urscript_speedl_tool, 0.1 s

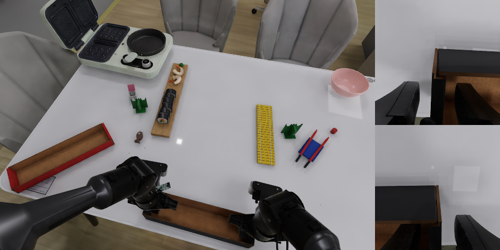R 168 656 102, 0 100 0, 97 0 -25, 30. L -105 653 170, 0 100 1, 96 0 -26, 29. Camera 695, 0 83 55, 100 0 0

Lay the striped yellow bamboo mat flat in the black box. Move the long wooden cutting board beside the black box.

speedl(in_tool([0.034, 0.001, -0.216, -0.01, 0.58, -0.06]), a=5) # right
rq_move(164) # right
speedl(in_tool([0.041, -0.005, -0.219, -0.05, 0.65, -0.01]), a=5) # left
rq_move(162) # left
